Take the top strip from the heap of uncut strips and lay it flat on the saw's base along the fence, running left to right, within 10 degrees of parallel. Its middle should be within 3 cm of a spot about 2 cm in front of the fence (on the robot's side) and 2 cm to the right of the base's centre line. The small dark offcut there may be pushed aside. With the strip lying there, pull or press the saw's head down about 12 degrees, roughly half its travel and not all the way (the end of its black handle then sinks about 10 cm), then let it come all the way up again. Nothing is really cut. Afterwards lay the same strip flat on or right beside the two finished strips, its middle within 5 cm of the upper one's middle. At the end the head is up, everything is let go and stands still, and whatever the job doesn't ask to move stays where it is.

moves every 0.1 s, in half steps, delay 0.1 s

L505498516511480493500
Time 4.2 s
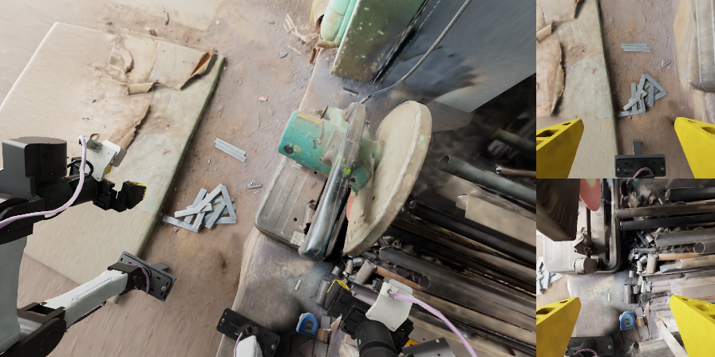C577 R547639219521588543590499456094 L410639285521589541590500456095

L513494533521458488500
L535526530515448484492
L552548520510444480492
L572594510497444482488
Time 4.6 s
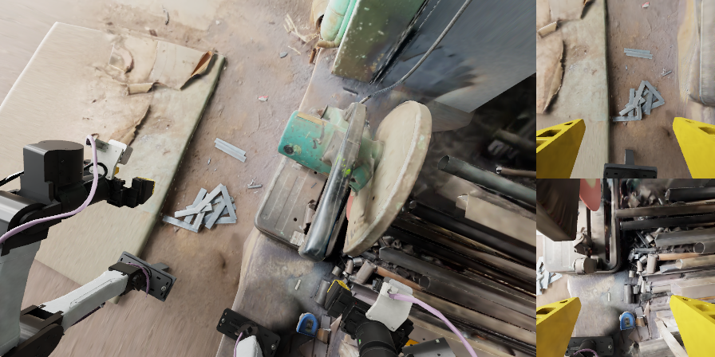C577 R547639219521588543590499456094 L415643287518587546595497468089

L584622505488444486492
L592632501485444487488
L592632501485444487492
L590630499487442488489
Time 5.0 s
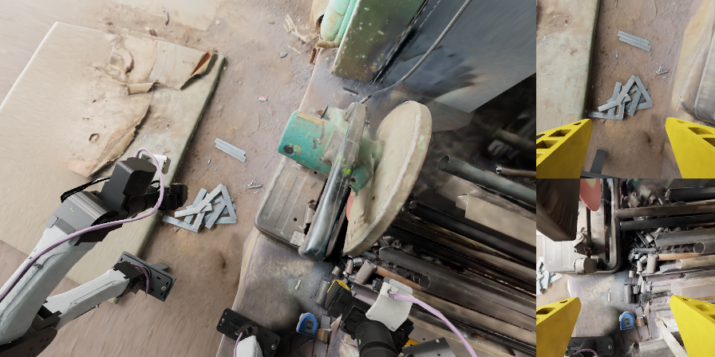C577 R547639219521588543590499456094 L430665283513591539599492487074

L590628494487442488492
L588630494486444490488
L586632491486444491492
L590634494488450492489
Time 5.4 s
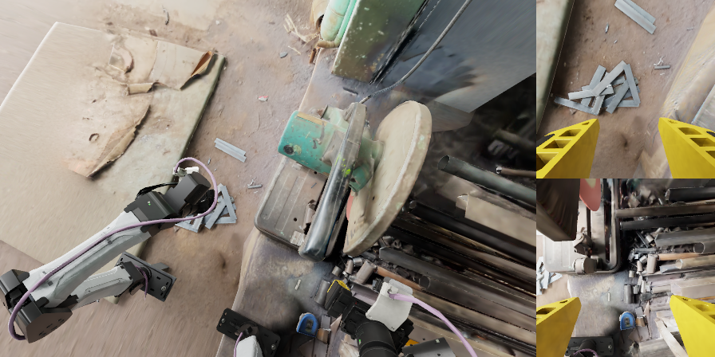C577 R547639219521588543590499456094 L444685280508595531599489506061

L593634497490456491492
L581638502494466492491
L572642505498476493494
L534640498496484501495
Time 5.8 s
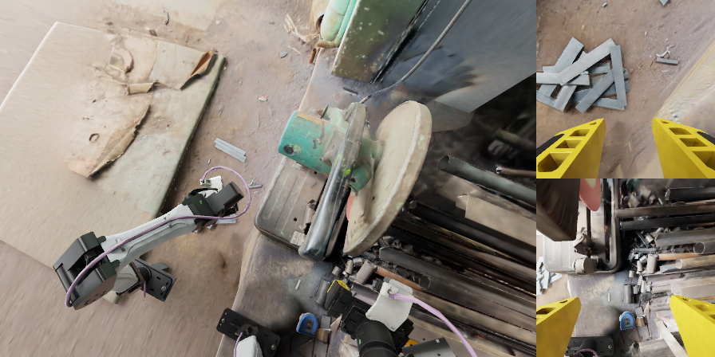C577 R547639219521588543590499456094 L459712277504597523596490526047

L502640486494488506500
L474610475490492514500
L461580469488494517500
L473542479492496512500
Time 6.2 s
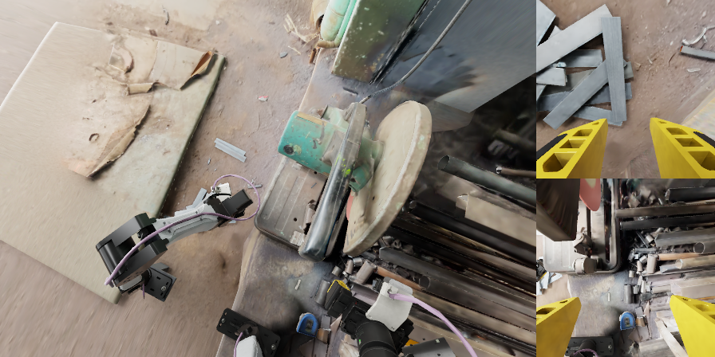C577 R547639219521588543590499456094 L460733275499598519595495531044

L481518486495498509500
L486510490496498507500
L483510488496498507500
L483510488496498507500
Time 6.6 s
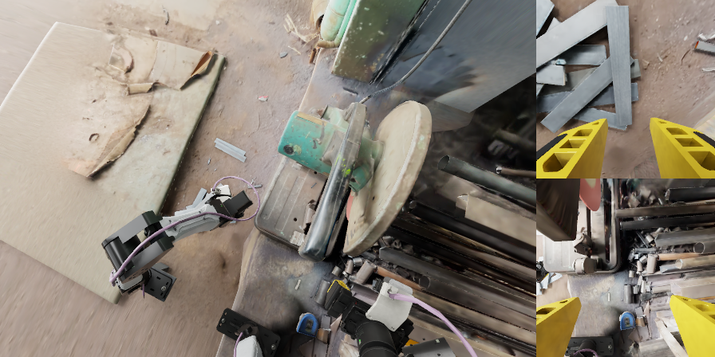C577 R547639219521588543590499456094 L460735275498598518595496532044

L483510488496498507500
L483510488496498507500
L485508489496498507500
L488506490496500507500
L492502493
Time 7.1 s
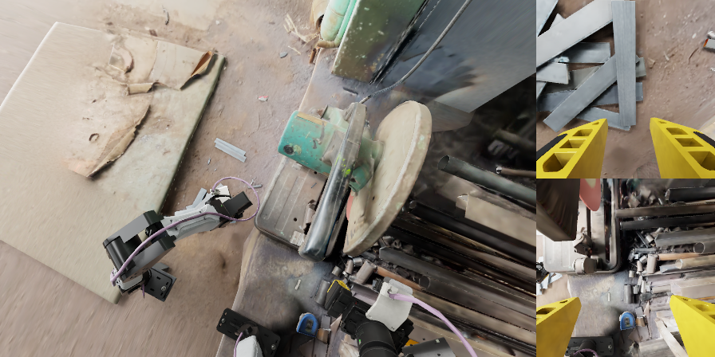C577 R547639219521588543590499456094 L458736274496598517595499533044

hold
hold
L503498503
L503498503
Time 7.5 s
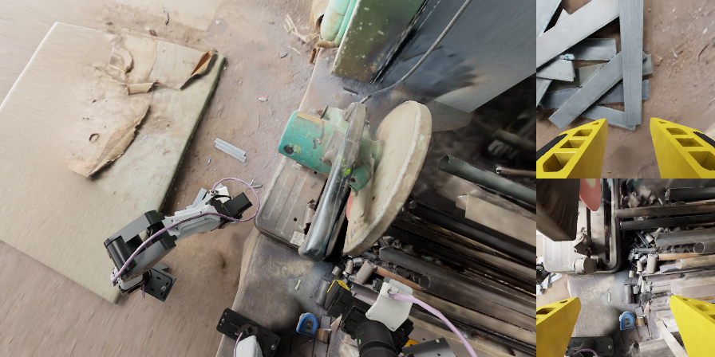C577 R547639219521588543590499456094 L457737272494599515595501532044

L503498503
L505498504
L503498505
L503498503
L503498503
L505498504
L518508516507498492495
L532520527510498486495
L523538522507498492494
L510548514503498497500
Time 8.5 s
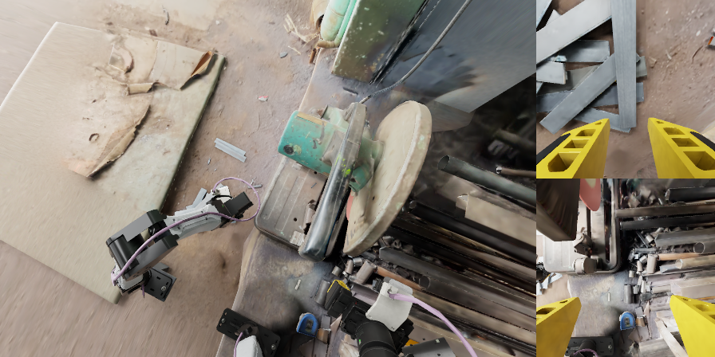C577 R547639219521588543590499456094 L459738274496598517595498532039

L501542509
L500532506
L499524504500498500500
L494522498499498502500
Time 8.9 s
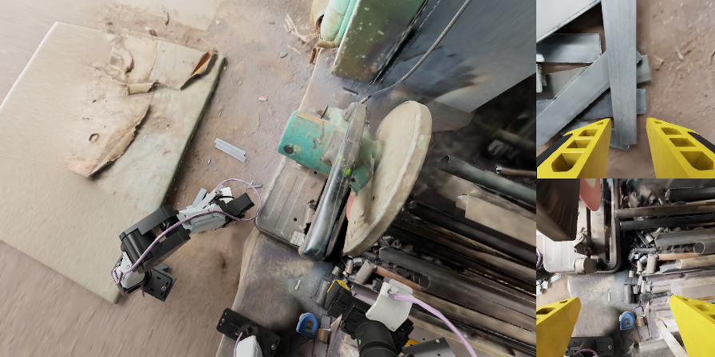C577 R547639219521588543590499456094 L459745274495599517595499532036

L492516498
L496508501
L496508501
L496508501
L496508501
L496508501
L496508501
L496508501500498500480
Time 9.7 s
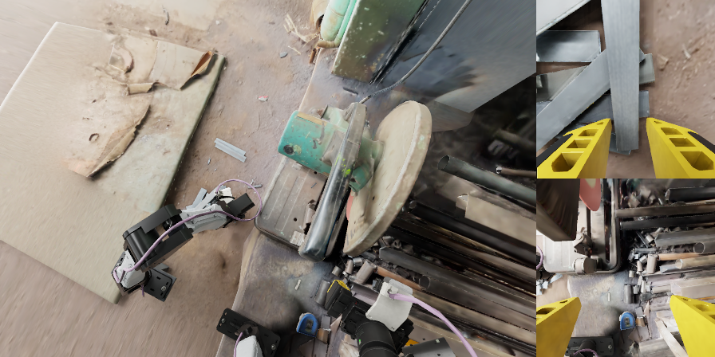C577 R547639219521588543590499456094 L459746274494599516595500533036

L494508498499498502480
L498508499500500500490
L498506499500500500493
L498506499500500500493
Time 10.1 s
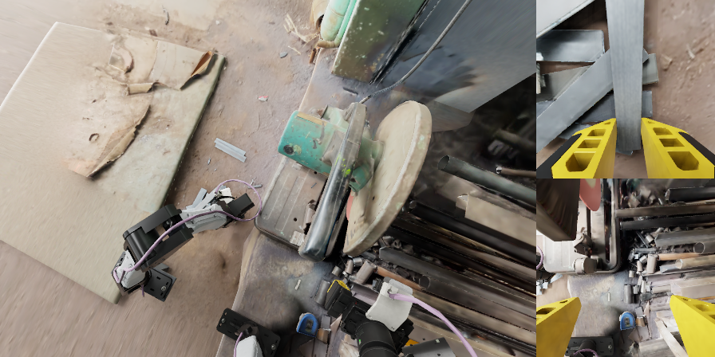C577 R547639219521588543590499456094 L458746274493599516594501533024

L498506499500500500493
L505494504501500496490
L510480507504500495490
L505490504501500496490
L498500499500500500490
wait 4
R495494503505500497500 L505472504501500496505
R488488505509500497500 L512446510504500493500
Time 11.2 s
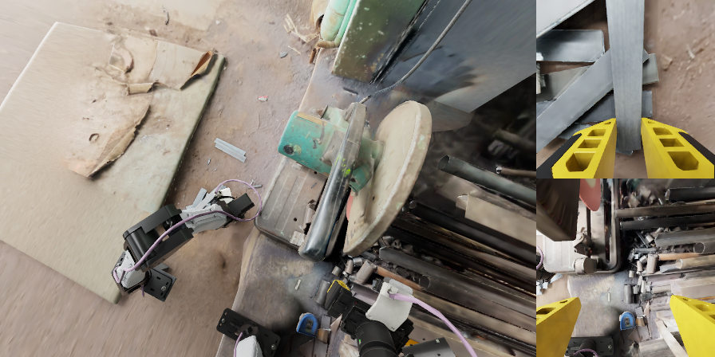C577 R547639219521588543590499456094 L458746274493599516594501533024

R483482507513500493500 L504402514513510493500
R476474509517500493500 L500358519521522492500
R469462513524500489500 L492318531538544493500
R461456519531498487500 L486304540550562495500
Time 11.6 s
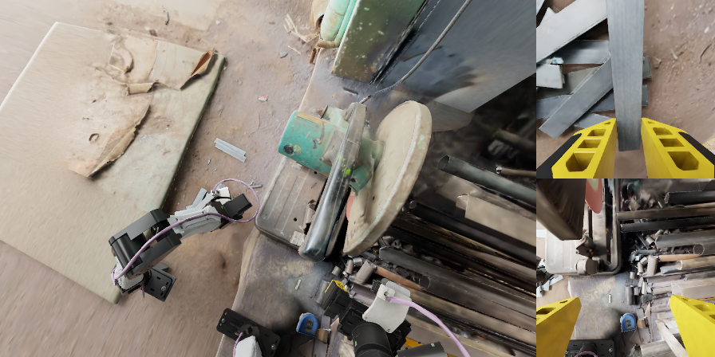C577 R546638219524586546590499456094 L458737274497598521596497528024

R452446525539498483495 L475308540558572501500
R449438530546498481495 L470314543561578504500
R448432534548498479492 L481324547560582504500
R449430536551496478495 L495330551560584502500
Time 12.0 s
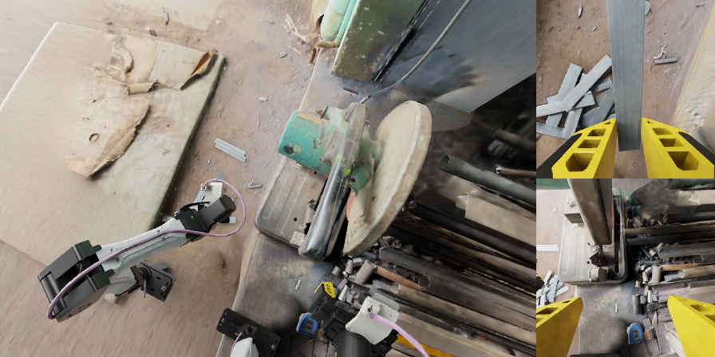C577 R538632220531575558589499455089 L453710278511590542599491494024

R452430540550496480495 L522350551552590500500
R453430538550496480500 L545368545544598499500
R455426538551496478495 L572402539530604499500
R453424536551498478500 L593416537521610494500
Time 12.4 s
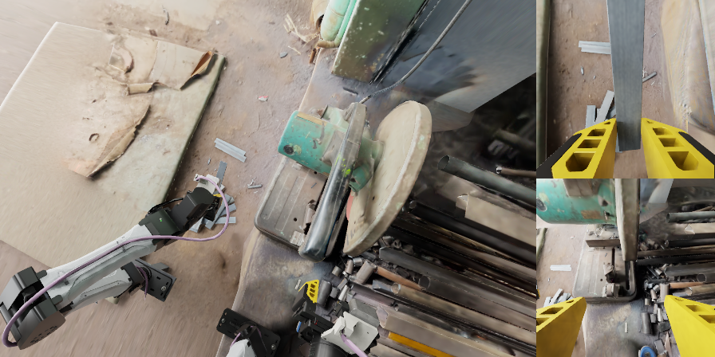C577 R529624224537558573589499455082 L452694285528581551589498455024

R454422534551498478495 L615418536516612488500
R457420531551500476500 L619426529512614487500
R463420526551502476500 L623432515510614486500
R465418525551504476500 L625432508509614486500
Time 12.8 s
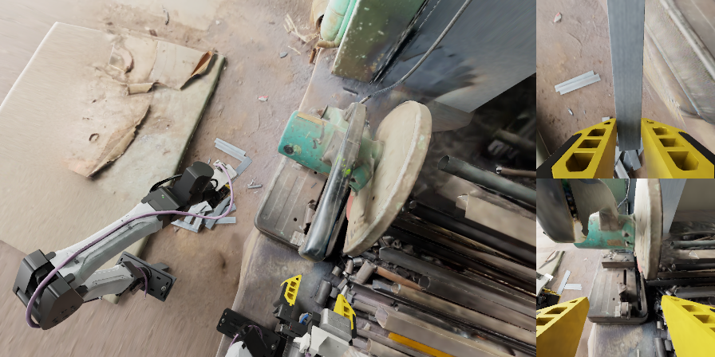C577 R519616228538536585591500459077 L466689293548581534559499419024

R469418520549506477495 L631442495507612485500
R476420518548510481495 L634452485505610485500
R487432508540512485500 L631470469502602486500
R497440503533514487500 L627480456500592485500
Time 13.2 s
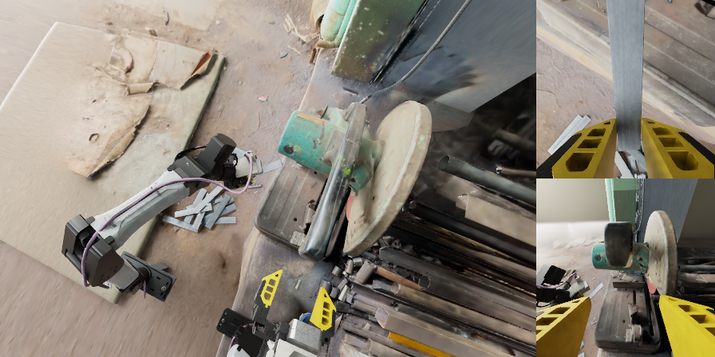C577 R511608233537515592593500463072 L485687299560580508514499401024

R503446497531514489500 L601478443498576487500
R498450499528512490500 L577470447498560487500
R499460496521508492500 L541458456498540487500
R502466494517508493500 L522448469498526485500
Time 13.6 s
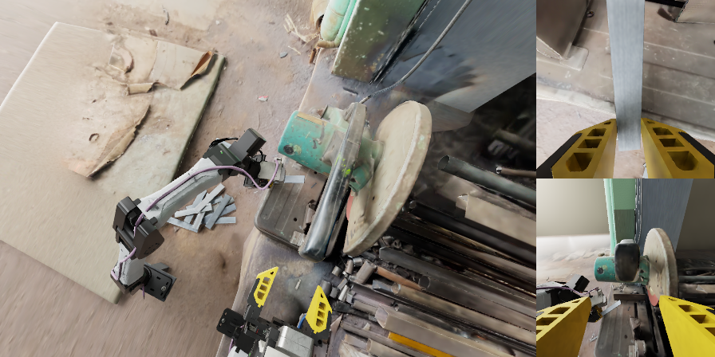C577 R509604234540504592592500460072 L501692295558580487481498402024

R507472492514508496500 L512448476497516484500
R505478491512506495500 L514446481498512485500
R502480494511504497500 L515446486499510483500
R500482494509502497500 L517446486499510483500
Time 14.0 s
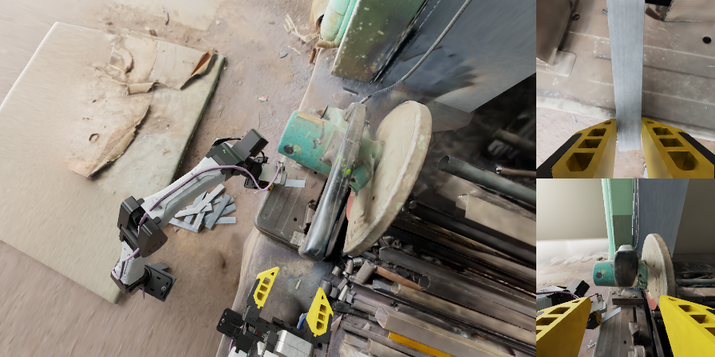C577 R510602234542501591591500458072 L501692294557580484476497403024

R499482496509502499500 L516450488499508483500
R499488497 L511456491500506487500
R500494500 L506468494500504492500
L503472497502502494500
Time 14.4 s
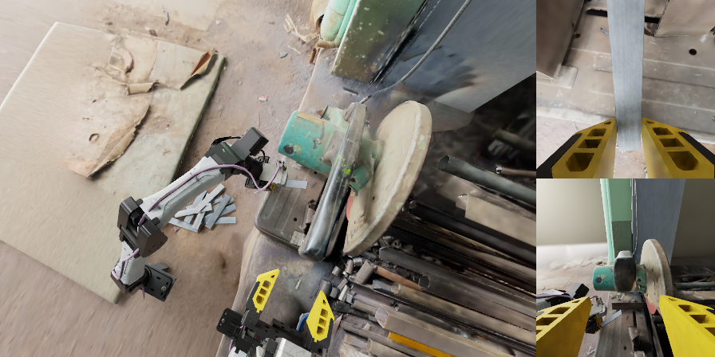C577 R509600233543497590590500457072 L503689292560577480473497404024

L501478498
L500482500
L499488502
L499496502
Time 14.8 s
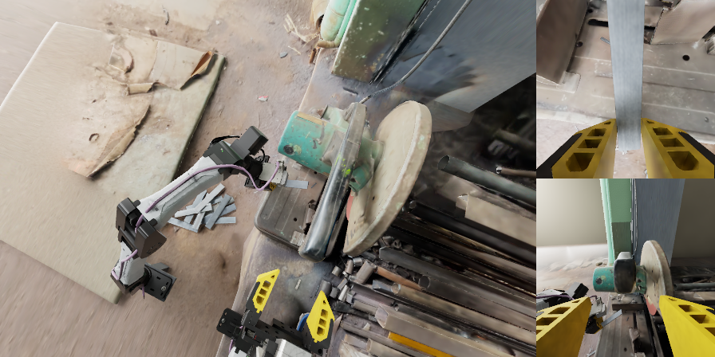C577 R510599233543496590590501457072 L503686292562576480472498404024

hold
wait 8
R507502513 L507514504503504505490
R511500526 L517526507503508509504
R522498551498500499493 L522546509505510512500
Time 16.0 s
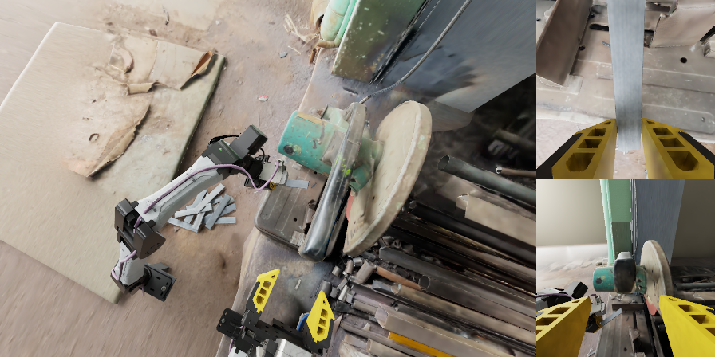C577 R510600233543496590590501457072 L504683293563575481471500404024

R531492568500500500493 L517582507500512519500
R533484577503500499493 L504600495495508524500
R532470573506500495500 L498594493494504519500
R523454555513500493500 L492568491495502515515
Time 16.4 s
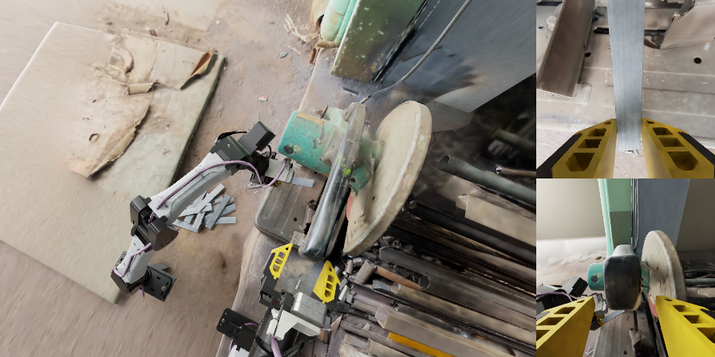C577 R515605245543504590590501457063 L507687295560577481467502406024

R517444541516500490500 L494550494497502510515
R505446518516500490500 L495534496497502510510
R499446504516500490500 L495522496497500510500
R495452496513500492500 L488496498495500490500
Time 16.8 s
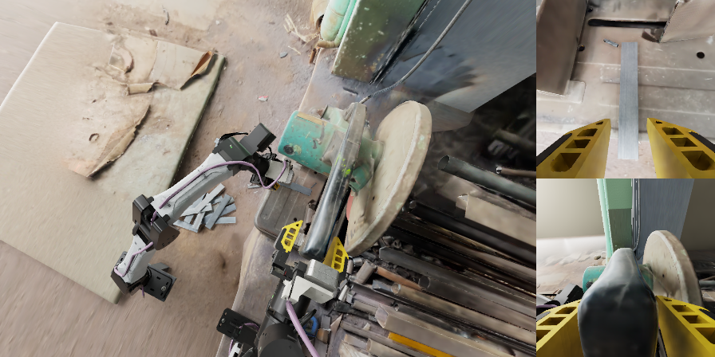C577 R519605253543504590590501457062 L507688295559578480467501406037

R495458496511500493500 L481480500492502470500
R495462496508500494500 L473486498486502456500
R495464496508500494500 L479474514487502441500
R497472497508500496500 L492476520489502442500
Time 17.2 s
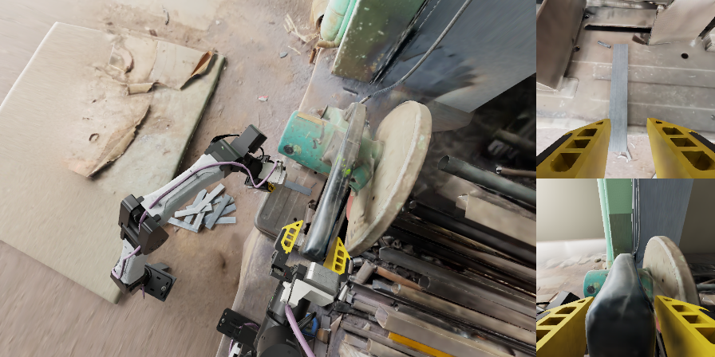C577 R519602253543501590590501457062 L503687293567570476466499406038

R498486499 L502486515491504449500
L508524502489504469500
L508556494488504486500
L508560496489502495500
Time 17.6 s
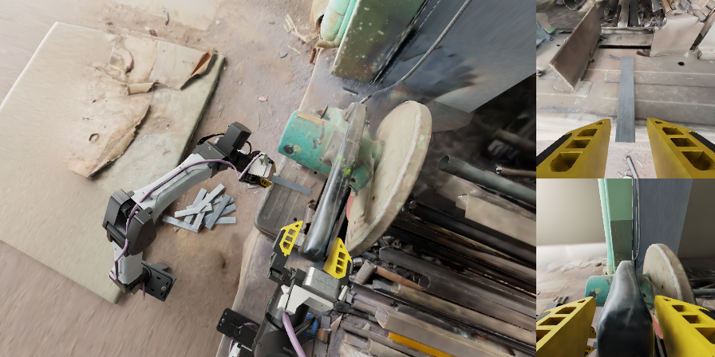C577 R518599253543498590590501457062 L501686296581553473466503406038

L504568495489500501500
L498572493488500505500
L494568492487500507500
L494560492487500507500
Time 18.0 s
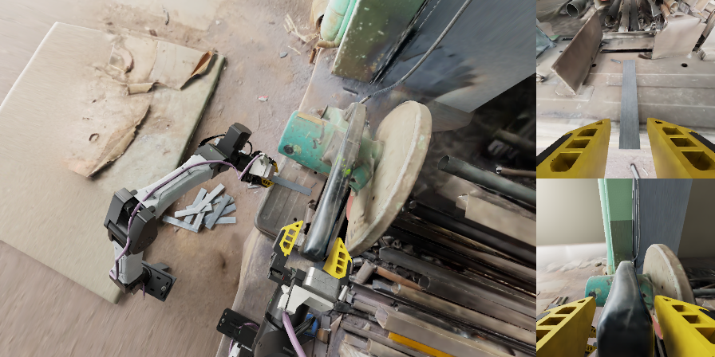C577 R518599253543498590590501457062 L503687296582550473466505406038

L495556490487500507500
L492558491487500508500
L492558491487500508500
L492554491487500508500
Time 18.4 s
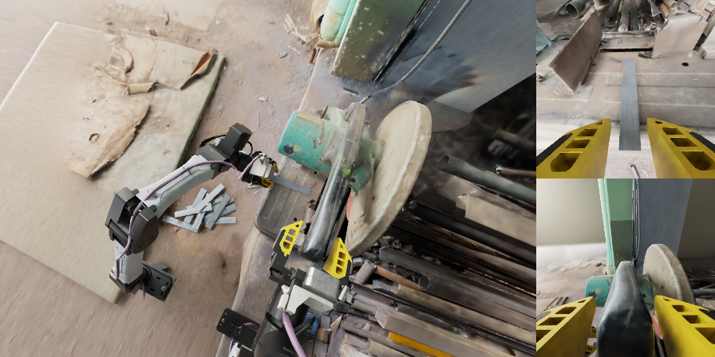C577 R518599253543498590590501457062 L503689296582549472465504406038

L494534494492498506479
L497516497497498503479
L499512497499498504489
L500510500501498504493
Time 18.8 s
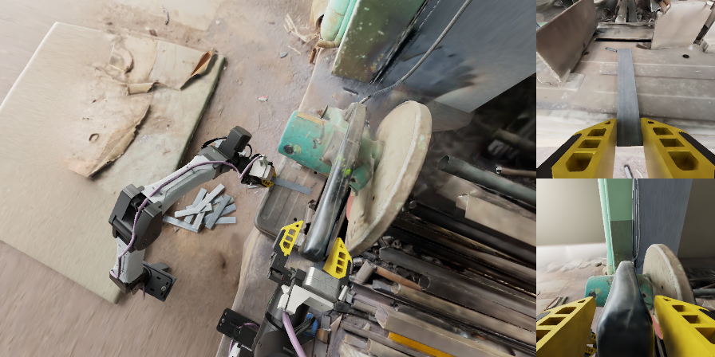C577 R518599253543498590590501457062 L502693296582549470466500406024

L498510499501498504493
L497510501501498504493
L502488507505492504490
L504464514508486500490
L508464521510476503504
L512466529511468505500
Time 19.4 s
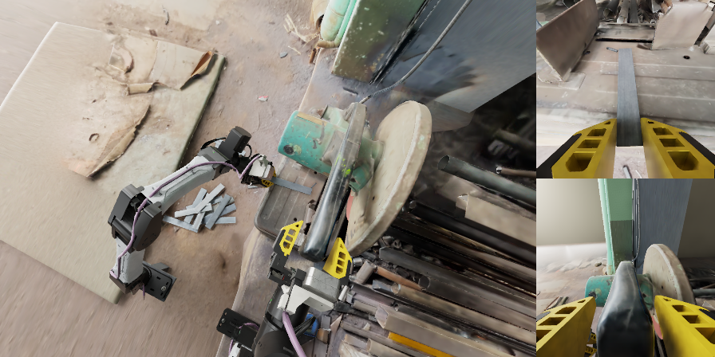C577 R518599253543498590590501457062 L502693296582549471468499405024

L515468534511468505500
L516468536511468504490
L515492532509476505490
L511516524506482506504
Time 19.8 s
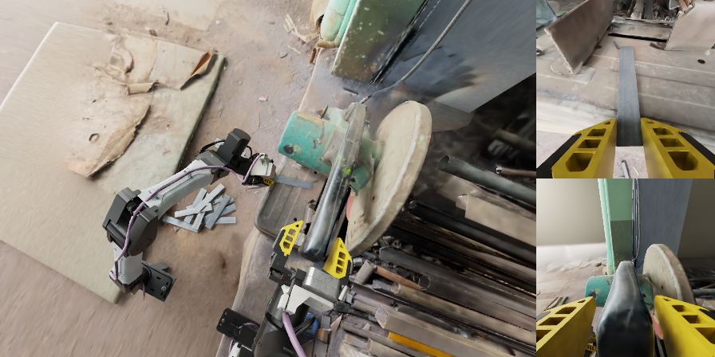C577 R518599253543498590590501457062 L502693298583552480479497402024

L506512506500496506500
L502510488496510507490
L523494501499512504490
L543478516503514497504
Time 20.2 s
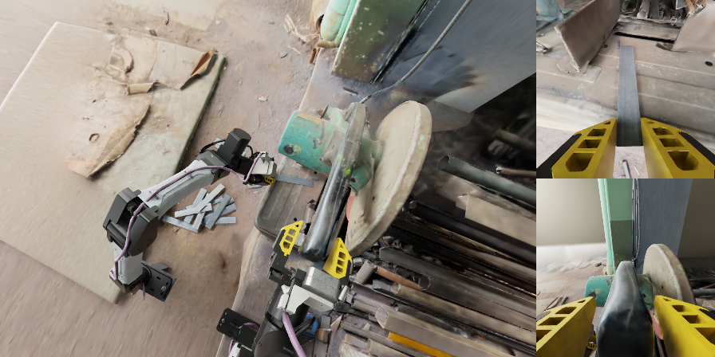C577 R518599253543498590590501457062 L503693299583553482481496402024

L563480501504514495500
L579484476504516493490
L579490449501518496490
L580498431496522499504
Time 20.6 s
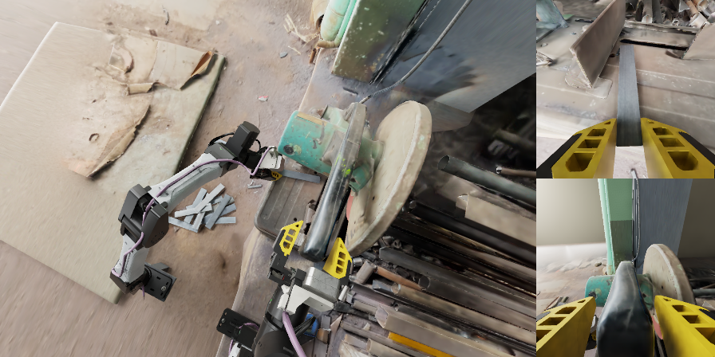C577 R518599253543498590590501457062 L510692301582553479477497403024

L569500452496518499500
L558500482496514499500
L542500505499508497490
L534498513501506496490
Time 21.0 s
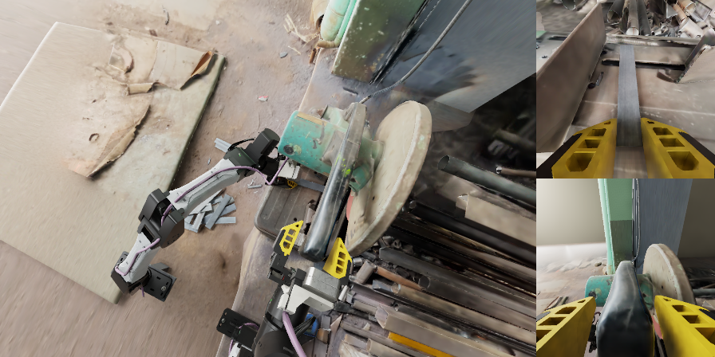C577 R518599253543498590590501457062 L523692295581551472468498405024

L517498505501504498504
L510498501
L504498495
L504498495
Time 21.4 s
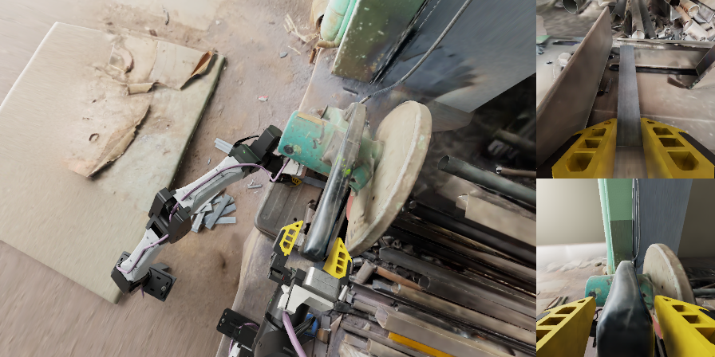C577 R518599253543498590590501457062 L525692297581550471467499406024

L504498495
L504498495
L504498495500502500490
L503498497
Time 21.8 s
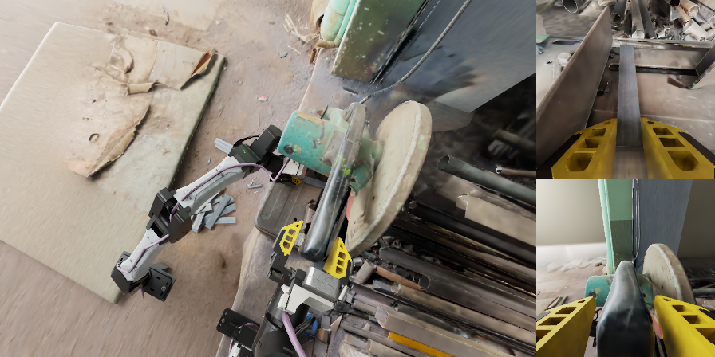C577 R518599253543498590590501457062 L525692297581551471467498406024

L503498497501502498504
L503498497
L501498496
L501498496501500498490
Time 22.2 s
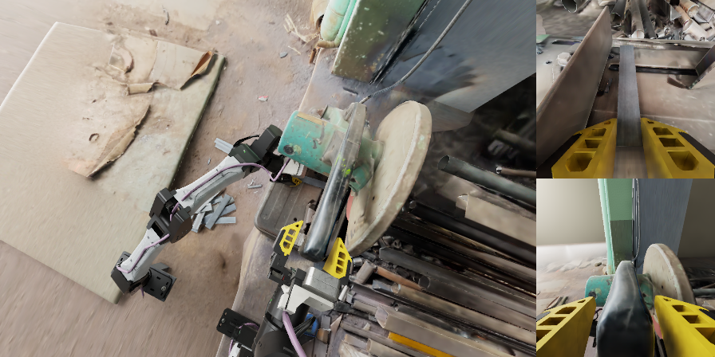C577 R518599253543498590590501457062 L525692297581551471467498406024

hold
L501498496500500500504
hold
hold
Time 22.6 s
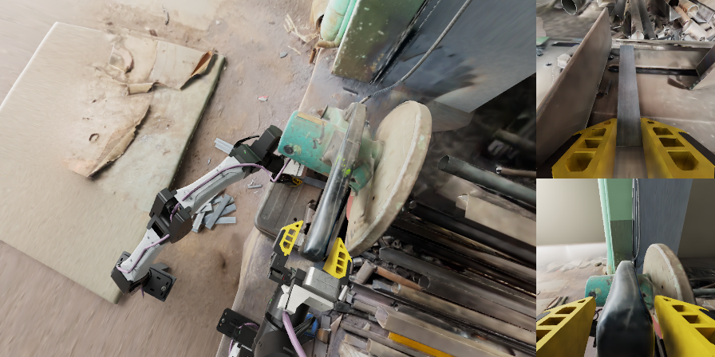C577 R518599253543498590590501457062 L526692297581550471466499406024

L499500497499500502490
L499506497499500502509
L499510497
L499514497
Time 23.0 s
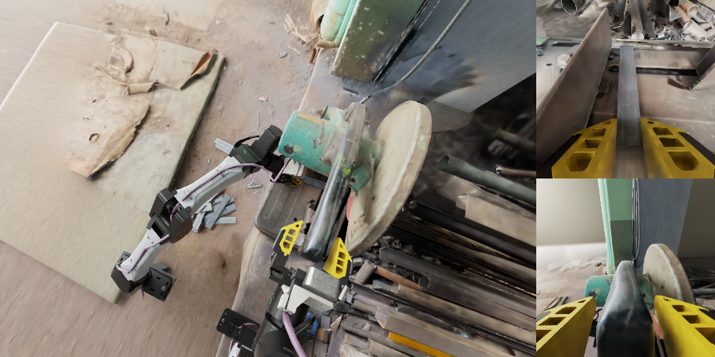C577 R518599253543498590590501457062 L526692297581550471466499406024

L499516497
L498494499502500501500
L497472501505498497500
L498470499504498499514
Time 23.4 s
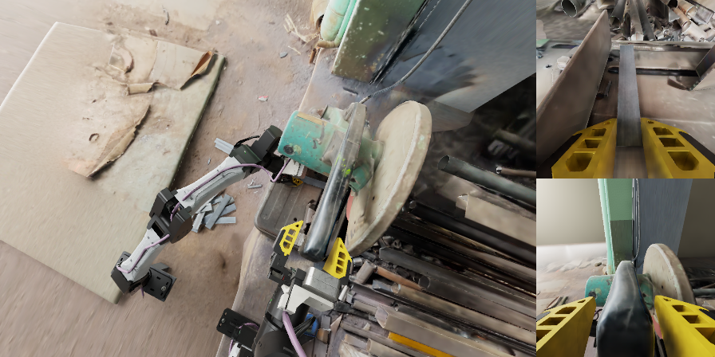C577 R518599253543498590590501457062 L526692297582549470466500406024

L496468501504498499510
L496454501
L495442509
L493438510
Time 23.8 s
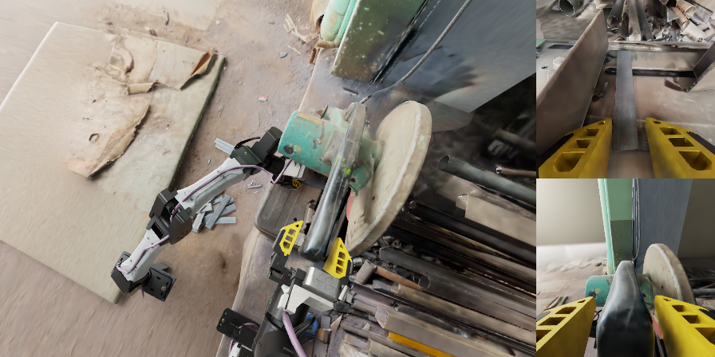C577 R518599253543498590590501457062 L526692295581550470465500406035

L492434512506498495500
L483434520507498492500
L473434525509498490500
L442436532509498490500
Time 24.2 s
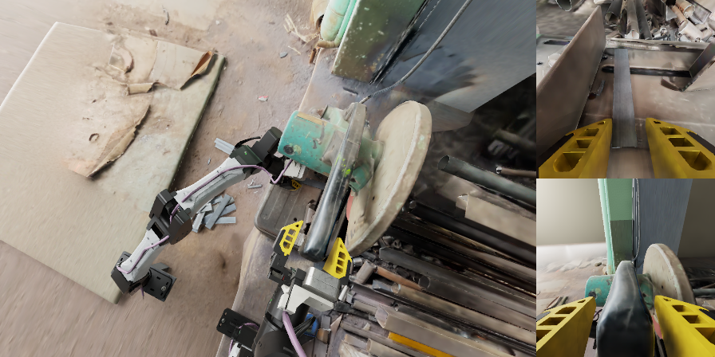C577 R518599253543498590590501457062 L525692294580552469466497406035

L410438539509498490500
L387440549510498488500
L382442551510500486500
L408436541511502485500
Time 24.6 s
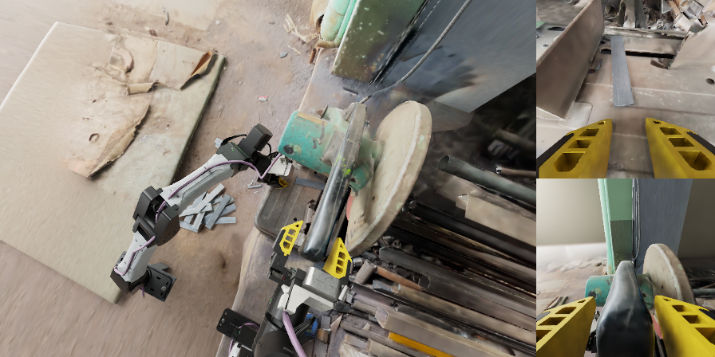C577 R518599253543498590590501457062 L512692297579553470467495406035

L435426526511504485500
L469454513508506488500
L486482506504506489500
L494482505504504489500
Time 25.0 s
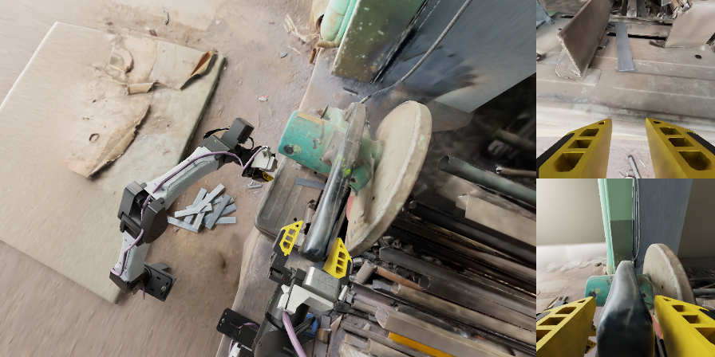C577 R518599253543498590590501457062 L502692301579554471468496405035

L496478507504504489500
L500468513506502487500
L502464513507502485500
L502464513507502485500
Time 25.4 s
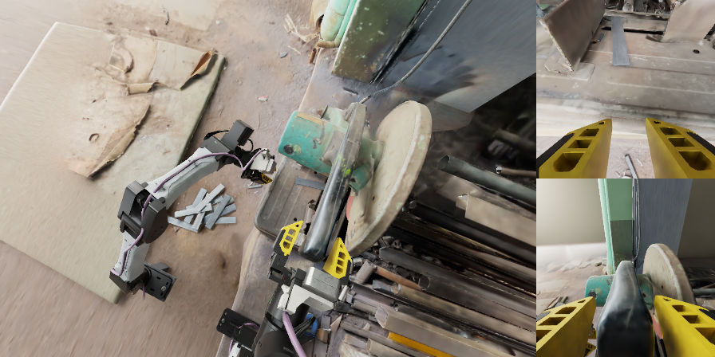C577 R518599253543498590590501457062 L501694300578555470467494406035

L502464513506502487500
L502464513505502489500
L500468513505500491500
L500470513504500493500
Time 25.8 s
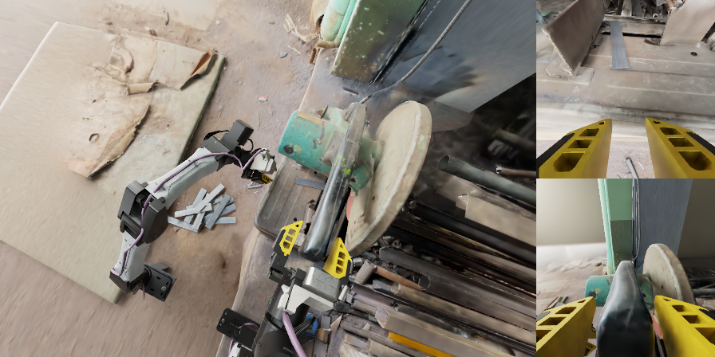C577 R518599253543498590590501457062 L502693300579552469466496406035

L501476511504500495500
L502478507504500495500
L499486502
L499494497
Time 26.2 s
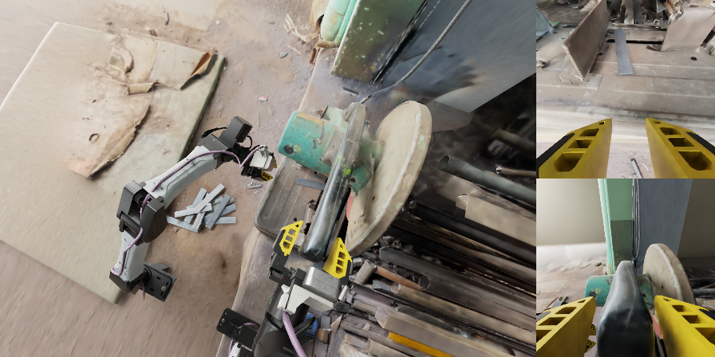C577 R518599253543498590590501457062 L502691302581550470466498406035

L498496499
hold
hold
hold
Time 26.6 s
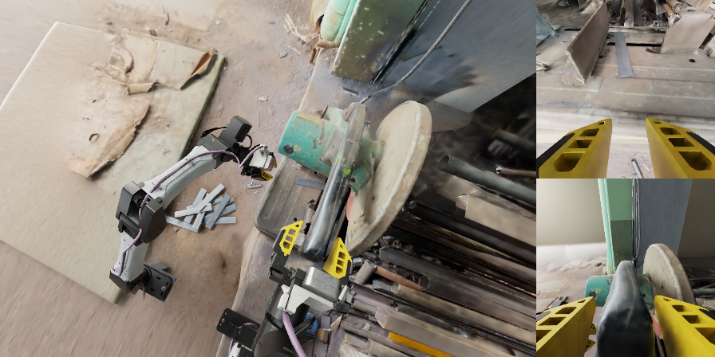C577 R518599253543498590590501457062 L502689302581550470466499406035

L499504497
L499504497
L499504497
L501504498
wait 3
L509478497505498497500
L517454493508496494500
L543454484508492494500
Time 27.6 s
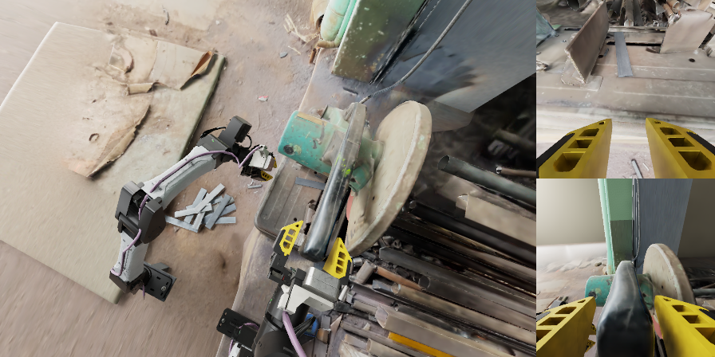C577 R518599253543498590590501457062 L502689301582550470466499406035

L565464480508488496500
L582514473499484504500
L586560472493480510500
L567564487492480512500
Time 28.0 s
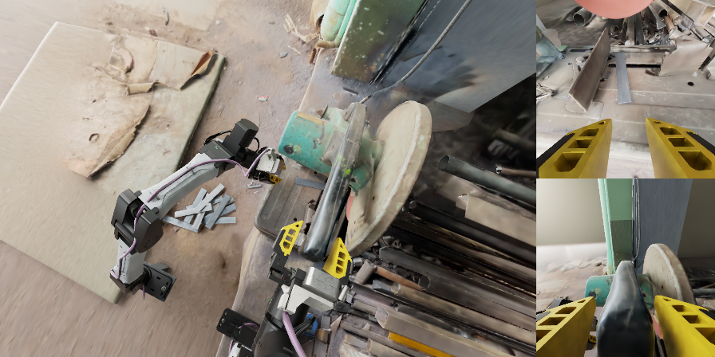C577 R518599253543498590590501457062 L510682296584547473468503405035

L549556505495480511500
L529552513495484509500
L514550521497486510500
L509548518498490508500
